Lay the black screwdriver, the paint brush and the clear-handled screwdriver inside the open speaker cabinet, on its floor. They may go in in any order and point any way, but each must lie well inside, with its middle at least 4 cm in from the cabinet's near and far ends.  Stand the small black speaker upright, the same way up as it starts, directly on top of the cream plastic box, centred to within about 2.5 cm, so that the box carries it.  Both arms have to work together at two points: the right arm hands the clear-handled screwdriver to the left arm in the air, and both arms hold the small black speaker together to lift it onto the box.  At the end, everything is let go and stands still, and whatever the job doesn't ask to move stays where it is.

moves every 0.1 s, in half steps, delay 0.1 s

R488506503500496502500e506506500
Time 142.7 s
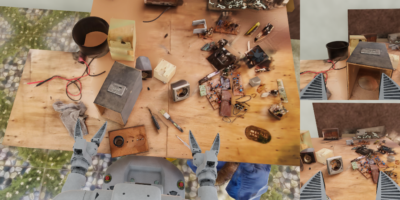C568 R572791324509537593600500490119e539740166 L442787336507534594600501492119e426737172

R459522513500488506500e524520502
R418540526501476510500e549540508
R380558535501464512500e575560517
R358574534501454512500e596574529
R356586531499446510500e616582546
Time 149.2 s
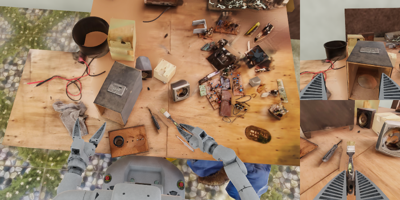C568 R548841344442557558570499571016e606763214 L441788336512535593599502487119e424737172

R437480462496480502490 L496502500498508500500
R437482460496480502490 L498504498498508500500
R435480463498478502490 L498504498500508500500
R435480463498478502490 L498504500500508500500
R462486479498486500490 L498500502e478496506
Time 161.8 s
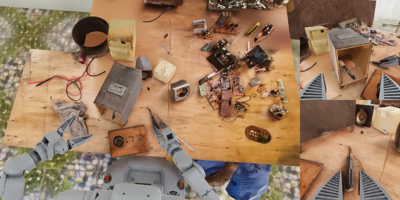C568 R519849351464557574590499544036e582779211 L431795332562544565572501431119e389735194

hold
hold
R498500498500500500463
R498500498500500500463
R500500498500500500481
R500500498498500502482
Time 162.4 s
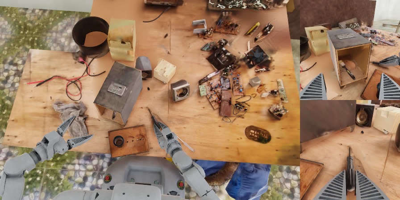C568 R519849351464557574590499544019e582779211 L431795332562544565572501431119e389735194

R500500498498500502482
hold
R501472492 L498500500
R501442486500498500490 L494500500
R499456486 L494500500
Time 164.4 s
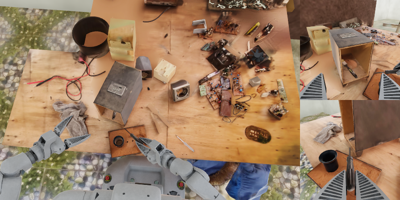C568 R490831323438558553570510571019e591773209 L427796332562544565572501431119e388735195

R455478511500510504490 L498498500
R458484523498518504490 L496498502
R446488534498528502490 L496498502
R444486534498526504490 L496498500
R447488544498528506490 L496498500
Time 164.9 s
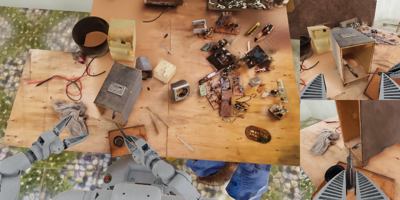C568 R477827327446557562580513559019e572780208 L426796332562544565572501431119e388735195

R447496550498534506490 L494498500
R458496535498526504490 L494498500
R463496541498528504490 L494498500
R458504551498536504490 L494498500
R463500537498524506490
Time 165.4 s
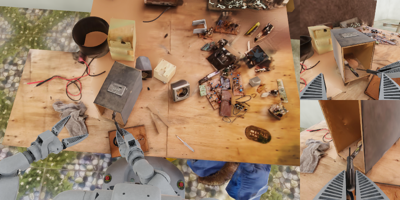C568 R467829337463557573592516535019e549782208 L425796332562544565572501431119e388735195

R467502541498524506490 L496498502
R468510552500534504490 L494498502
R467504537500526504490 L496498500
R469504542500526506490 L496498500
R470512556500532504490 L494498500
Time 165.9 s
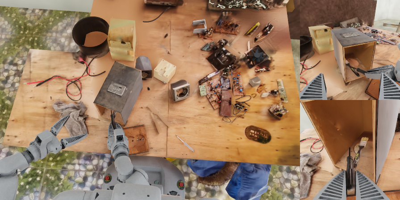C568 R460831347478556580597519514019e529778212 L424795332562544565572501431119e387735196

R471506542500524504490 L494500500
R475500542500522504490 L496498500
R481506545500524504490 L496498500
R481504547500522504490e454484555
R487502539500518504490e470490550 L498498502
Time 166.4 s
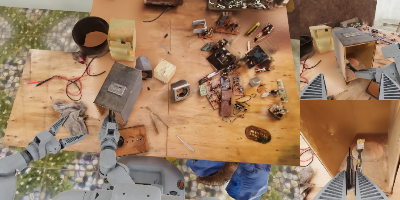C568 R455834358493556582597522493018e515773221 L422796332562544565572501431119e387735196

R490502531502512502490 L498498502
R494506523502506502490 L498498500
R499508518500504500490 L498498500
R501508516500504500490
R501506512 L498498500e494490502
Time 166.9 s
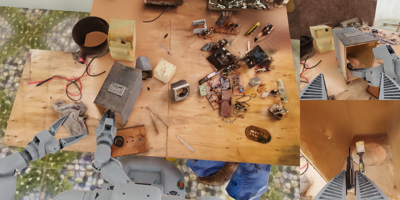C568 R453836363498555583596523487018e511772228 L422796332562544565572501431119e387735196

R503506510500504500490e506506522 Le492490503
R503506510e506506524
R503504514500504500490 L498502500
R503508510
R502504506
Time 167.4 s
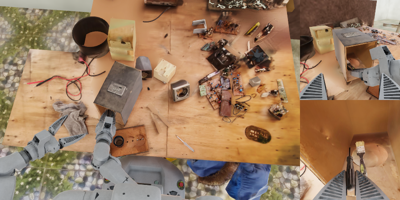C568 R453837365500556583596524485018e510772232 L421795332562544565572501430119e386734197

R502502502
hold
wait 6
R502500500500500500514
R502500500500500500510
R502500500500500500509
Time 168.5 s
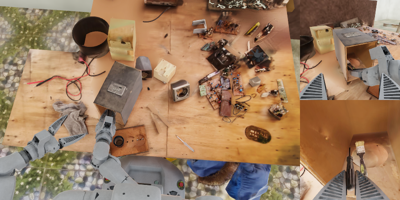C568 R453837366500555583596524484026e510772233 L421795333562544565572501431119e386734197

hold
hold
hold
R497482480
R493460462
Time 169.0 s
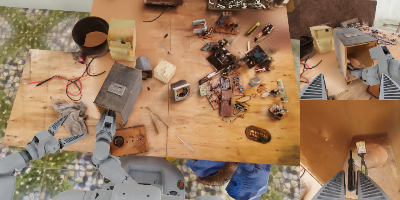C568 R454836365500556583596524484026e512773230 L421795333562544565572501431119e386734197

R500462442500488498500
R513478431500476496500
R516494439500478496500
R522498440498478496500
R530494440498474496500
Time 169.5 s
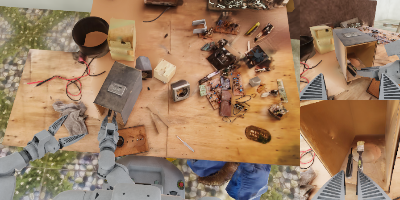C568 R456830352490556582598522497026e522777217 L421795333562544565572501431119e386734197

R537492433500472494500e567510433
R546496439500476494500e563502435
R556498444498478494500
R560496447498478494500
R538498465500486496500
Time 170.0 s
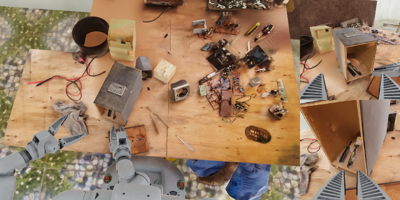C568 R468827338475558578597518518026e539779206 L421795333562544565572501431119e386734197

R540502471500488496500
R552500470500484496500
R566500467500482494500
R540502473500488496500
R543504479500490498500
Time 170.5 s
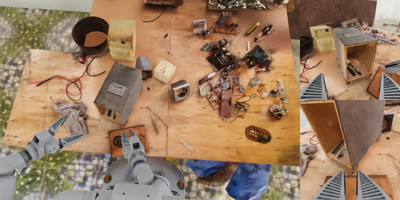C568 R481827332469559575595514528026e555779201 L421795333562544565572501431119e386734197

R557504480500486498500
R571504477500484494500
R540506477498488496500
R541508481498490498500
R555508484500488498500
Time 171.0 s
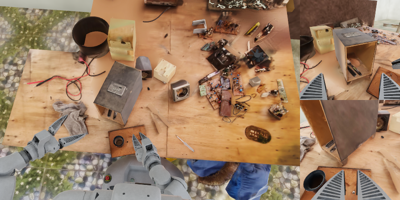C568 R494828329463560571592513537026e570777199 L421795333562544565572501431119e386734197

R569508483502486496500
R539506483500490496500
R539508481498490496500
R555508486500488498500
R569512483500486496500
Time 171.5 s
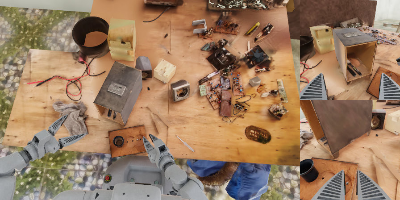C568 R509829328459560569589509545026e584770197 L421795333562544565572501431119e386734197

R541514481498490498500
R539514481498490498500
R555512484500488498500
R569516481500486496500
R541516479498492498500
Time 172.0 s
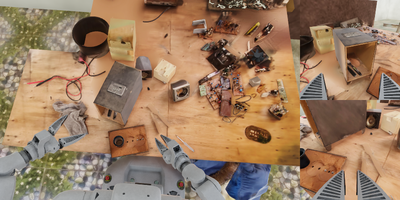C568 R524831326454561565584507553026e596761195 L421795333562544565572501431119e386734197

R541516479498492498500
R555512484500488498500
R569518481500486496500
R543516481498490496500
R545516481498490496500
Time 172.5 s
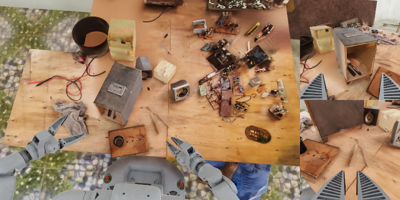C568 R537833323451562561580505560026e603752194 L421795333562544565572501431119e386734197

R557512484500488498500
R573518481502486496500
R547514483500492496500
R545514485500492496500
R553512484500488498500
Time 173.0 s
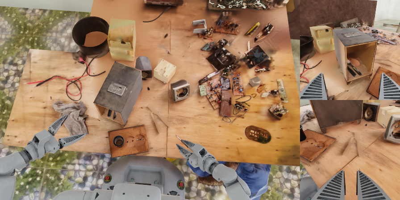C568 R550835320447563557574502567026e606748193 L421795333562544565572501431119e386734197

R563514485502488496500
R549512486502490496500
R535518489500492498500
R527522492
R520520497
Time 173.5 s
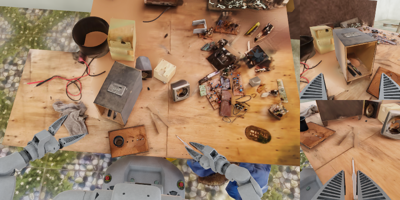C568 R562839318444564553569501572026e607746194 L421795333562544565572501431119e386734197

R514516497500496498500
R510514497
R508512495
R506510496502496500500
R506510496
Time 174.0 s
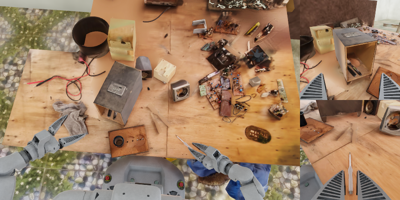C568 R565841317444564552568500573026e608747196 L421795333562544565572501431119e386734197

R506510496
R504510496
R502508496
R500504496
R498502496
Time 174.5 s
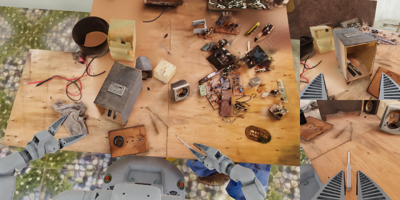C568 R567843317444564552568499574026e608748196 L421795333562544565572501431119e386734197

R498502496
R498504496
R498504496
R498502498
R496502498
R496502498
R498502496
R498502496
R498502498
hold
R498502496
R498502496
R498502498
hold
R498502496
R498502496
R498502496
R498502496
R498502498
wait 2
R496510498500498500505
R494518500500498500505
R496518504
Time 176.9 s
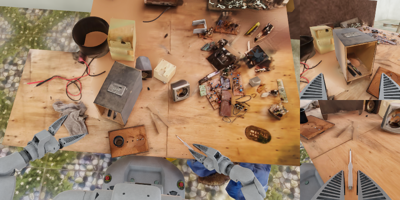C568 R565845316443564551567500574030e607749197 L421795333562544565572501431119e386734197

R498514506
R500510506
R500506506
R500506506
R500508506
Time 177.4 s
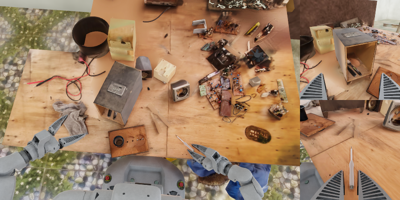C568 R565848317443564551567500575030e607751198 L421795333562544565572501431119e386734197

R500510506
R500508506
R502504506
R502502506
R502500504
